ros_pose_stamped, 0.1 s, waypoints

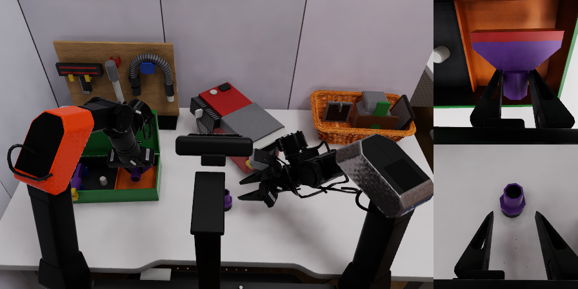R 226 -73 73, 10 86 -51, 99 -11 0, 46. L 291 221 64, 21 -1 -98, 4 -100 1, 26. Camera -385 -19 859, 70 2 -71, 3 -100 0
right_pose: {position: {x: 0.2264, y: -0.0734, z: 0.0733}, orientation: {x: -0.647, y: -0.578, z: -0.370, w: 0.332}}
right_gripper: {position: 0.0457}
left_pose: {position: {x: 0.2911, y: 0.2208, z: 0.0636}, orientation: {x: 0.994, y: 0.020, z: 0.105, w: 0.005}}
left_gripper: {position: 0.0259}

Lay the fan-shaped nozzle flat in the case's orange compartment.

right_pose: {position: {x: 0.2277, y: -0.0731, z: 0.0736}, orientation: {x: -0.648, y: -0.579, z: -0.368, w: 0.331}}
right_gripper: {position: 0.0471}
left_pose: {position: {x: 0.2935, y: 0.2218, z: 0.0625}, orientation: {x: 0.993, y: 0.022, z: 0.112, w: 0.007}}
left_gripper: {position: 0.0136}
